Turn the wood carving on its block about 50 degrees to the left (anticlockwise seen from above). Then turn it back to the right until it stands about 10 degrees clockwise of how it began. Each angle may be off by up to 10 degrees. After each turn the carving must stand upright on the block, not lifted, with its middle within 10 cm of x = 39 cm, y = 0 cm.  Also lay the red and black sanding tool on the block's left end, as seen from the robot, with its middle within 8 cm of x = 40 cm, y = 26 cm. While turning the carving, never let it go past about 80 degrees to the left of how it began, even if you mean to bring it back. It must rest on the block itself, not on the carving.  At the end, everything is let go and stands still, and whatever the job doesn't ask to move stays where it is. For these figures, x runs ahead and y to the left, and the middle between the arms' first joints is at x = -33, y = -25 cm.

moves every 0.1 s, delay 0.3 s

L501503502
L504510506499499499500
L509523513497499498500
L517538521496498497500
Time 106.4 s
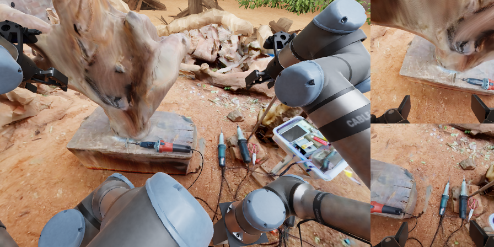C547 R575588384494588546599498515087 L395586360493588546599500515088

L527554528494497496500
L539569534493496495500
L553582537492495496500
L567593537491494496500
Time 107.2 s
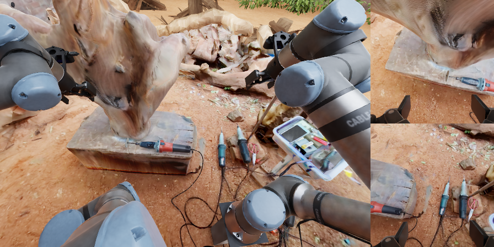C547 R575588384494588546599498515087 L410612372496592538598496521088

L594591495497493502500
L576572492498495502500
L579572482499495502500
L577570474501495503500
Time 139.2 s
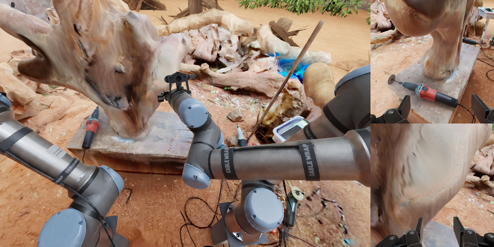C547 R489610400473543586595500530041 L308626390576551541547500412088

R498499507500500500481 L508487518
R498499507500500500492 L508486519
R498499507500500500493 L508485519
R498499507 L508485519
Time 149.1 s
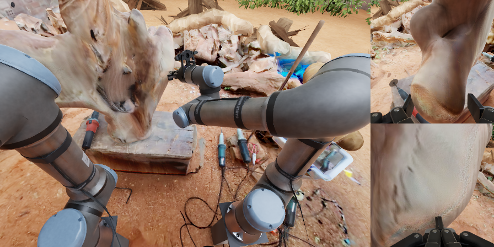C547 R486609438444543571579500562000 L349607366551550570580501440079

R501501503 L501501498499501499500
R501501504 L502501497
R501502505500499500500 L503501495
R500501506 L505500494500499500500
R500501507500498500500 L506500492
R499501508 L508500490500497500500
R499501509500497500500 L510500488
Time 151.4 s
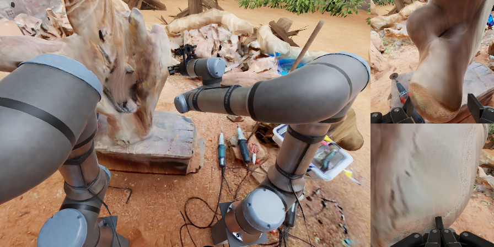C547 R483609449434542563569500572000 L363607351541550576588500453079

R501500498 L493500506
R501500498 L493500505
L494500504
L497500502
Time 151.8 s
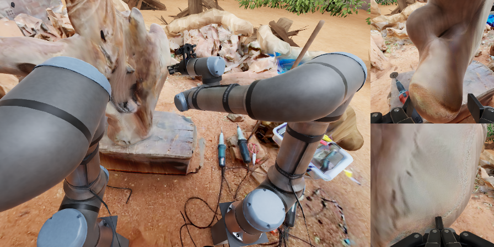C547 R483609449434542563569500573000 L364607350540550577589500454079

L498500501
L498500501
hold
R501501501 L500500500
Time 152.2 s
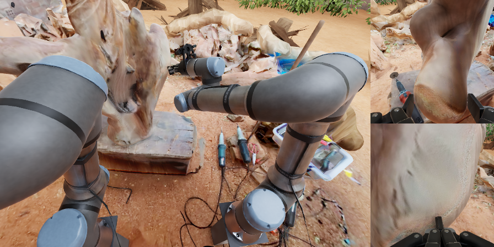C547 R483609449434542563569500572000 L363607351540550577589500454079

R501503501 L502500500
R501504502499499499500 L504501499
R502505503 L505501498
R501505504 L507501497
R500504505499498499500 L507501496500499500500
R499503506 L508501494
R499502506 L509501493500498500500
R498502507500498500500 L511501492500497499500
R497501508500497500500 L513501491500497499500
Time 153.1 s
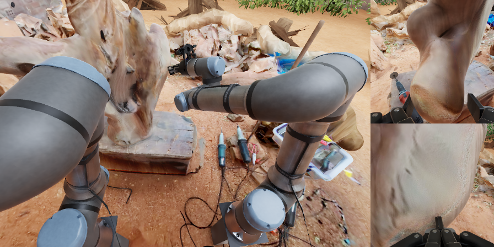C547 R483609450434543562568500573000 L364607350539550577589501454079

R496501510500496500500 L515501490500496499500
R496501511500496500500 L517501489500496499500
R495501511500496500500 L518501488500496499500
R495502511500496500500 L518501488500496499500
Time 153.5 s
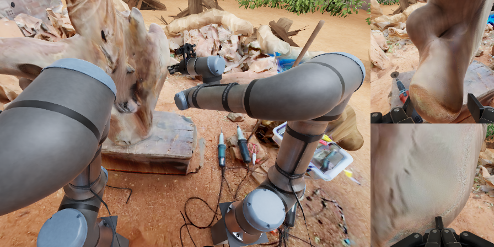C547 R483609451433542561567500574000 L366607348537550578590501456079

R495502510500496500500 L517501489500496500500
R496502508 L513501491
R496503507 L512501492
R496503507 L511501493500498499500
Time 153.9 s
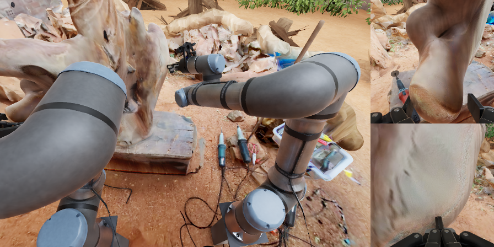C547 R482609453431542559565500576000 L370607346535550579592501460079

R496503507499498500500 L511501494500498499500
R497503507 L511501494
R497503506499497500500 L511501494499498499500
R497503505 L510501494499498499500
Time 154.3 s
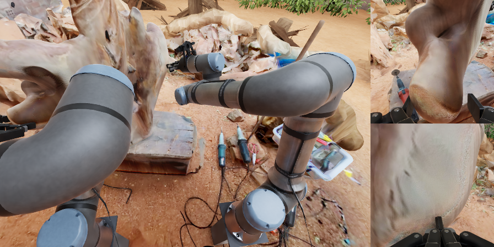C547 R481609455430542557563500577000 L372607344533550580592501462079

R497503505 L510501495
R497503505 L509501495500498500500
R502499502 L506497495500499500508
R506494500500499499500 L502492494500499500508
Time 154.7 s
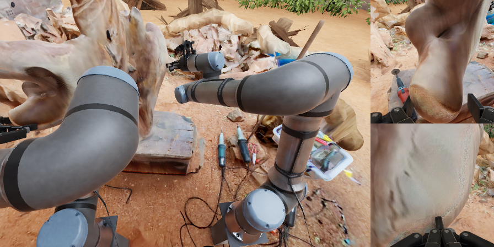C547 R480609456428542556562500579000 L375607342531550581593500464079

R508493499 L500491494500499499508
R508492499 L499491495500499500508
R506494499 L499494497
R504496500 L499497498
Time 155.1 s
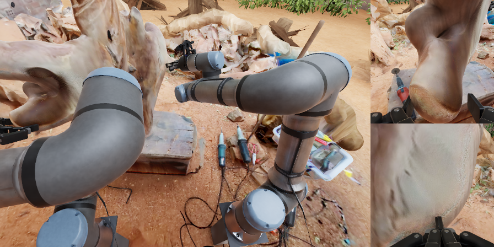C547 R481609457428542555561500579000 L376606341531550581593500464086

R503498500 L500498499
hold
hold
hold
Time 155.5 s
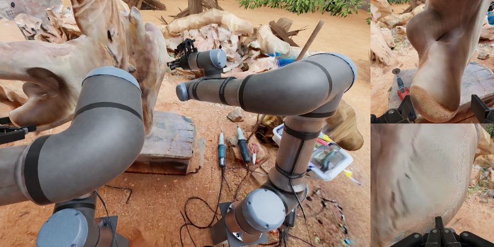C547 R482607456428542555561500579000 L375605341530550581594500465088

hold
R500501496 L499504501
R499501492500502500500 L499509502
R498501488500503500500 L498513503500499500500
R497500485500504500500 L499517504
R496500483500504500500 L499519504500498499500
R496500482500505500500 L499519504
R496500482500505500500 L499520504
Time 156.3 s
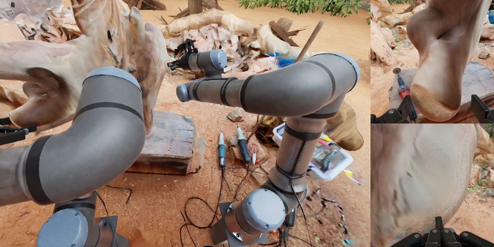C547 R482607454429543556562500578000 L375607341530550581594501465088

R497500482500505500500 L499520504500498500500
R497500485500504501500 L499515504500498500492
R498500489 L499511504500498500492
R498500492 L499506504500499500492
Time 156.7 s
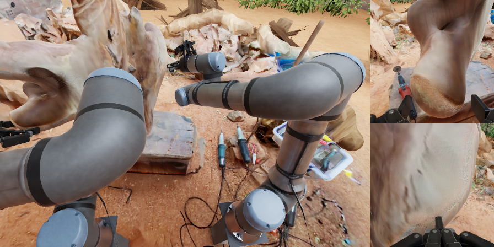C547 R481607450432543559565500576000 L375611342529550582594500467087

R498500495 L498504504
R498500495 L497502504
R498500494500501500500 L496501504
R498500492500502500500 L493501504
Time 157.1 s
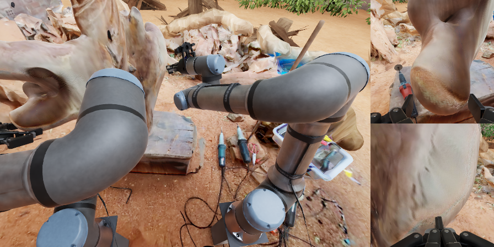C547 R481608448433543560567500574000 L374613343527550582595501468079

R498500491 L491500505501501499500
R497500488500503500500 L488499506
R497500487500504500500 L486498507501502500500
R496500484500504500500 L483498508
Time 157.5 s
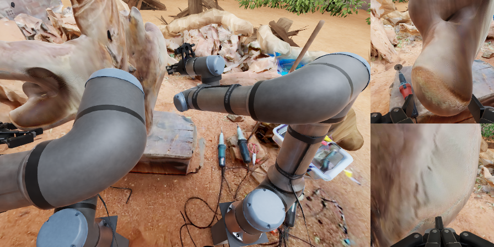C547 R481608446433543561568500574000 L373614343528551582595500468080

R496500481500505500500 L481498510500502500500
R496500479500505500500 L479498511
R496500478500506500500 L478498512500502500500
R496500478500506500540 L478499513500503500500
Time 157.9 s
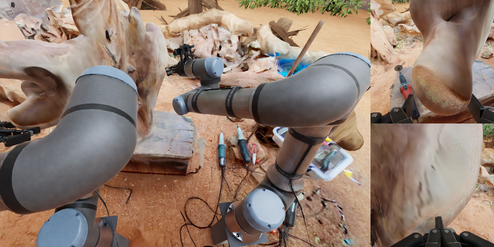C547 R481608443435543563570500572000 L370614345530550581594500466080

R496500477500506500540 L478499513500503500500
R496500477501506500540 L478499514500503500500
R496500477501506500540 L478499514
R496500477501506500540 L478499514501503500500
